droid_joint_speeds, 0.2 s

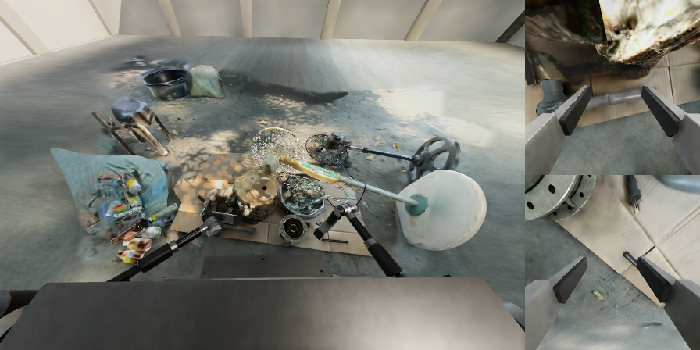R joints 107 -70 -113 -74 24 86 -22, 422 -357 154, -3 -2 -100, 60 -80 0, 54. L joints -90 -79 141 -89 1 56 -40, 517 180 179, 35 -24 -90, -26 -95 15, 54. Torso joints 148. Base. Camera 148 0 1085, 62 0 -78, -1 -100 -1

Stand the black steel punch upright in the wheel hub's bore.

[0.31, 0.01, -0.54, 0.19, -0.31, 0.25, -0.59, 0.35, 0.02, 0.42, -0.15, -0.07, -0.13, -0.24, 0.18, 0.34, 0.000, 0.000, 0.000, 0.00]
